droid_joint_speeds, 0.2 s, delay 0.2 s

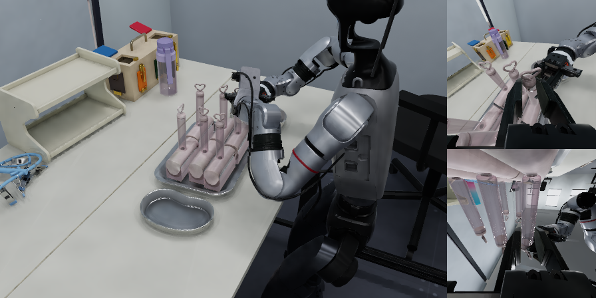R joints -64 -61 97 9 -96 47 -41, 288 -37 135, 25 97 -1, -97 25 1, 20. L joints -39 27 -16 -41 -28 68 -19, 290 -28 175, 54 -79 -31, -84 -50 -20, 21. Camera -73 907 735, 32 -75 -58, -92 -40 0

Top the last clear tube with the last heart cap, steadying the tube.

[0.00, 0.00, 0.00, 0.00, 0.00, 0.00, 0.00, 0.90, 0.06, 0.02, -0.04, 0.00, 0.03, -0.08, 0.00, 0.88]
